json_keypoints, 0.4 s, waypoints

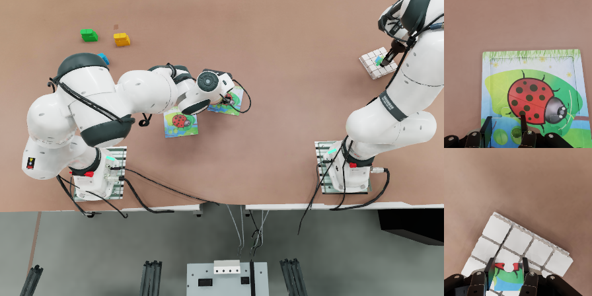R 447 -783 37, 0 -1 -100, -77 64 -1, 39. L 277 14 22, 28 -7 -96, -24 -97 0, 39. Camera -300 -1 1165, 30 0 -96, -3 -100 -1
{"right": {"points": [446.4, -782.0, 156.5, 469.5, -801.9, 36.7, 424.1, -764.0, 36.3]}, "left": {"points": [243.4, 21.8, 136.6, 270.5, -15.0, 21.7, 284.4, 42.4, 21.8]}}

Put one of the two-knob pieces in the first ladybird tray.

{"right": {"points": [445.5, -781.2, 154.7, 463.8, -797.0, 34.6, 425.7, -765.2, 34.8]}, "left": {"points": [240.0, 27.4, 135.7, 268.7, -4.2, 20.9, 279.9, 43.2, 21.0]}}
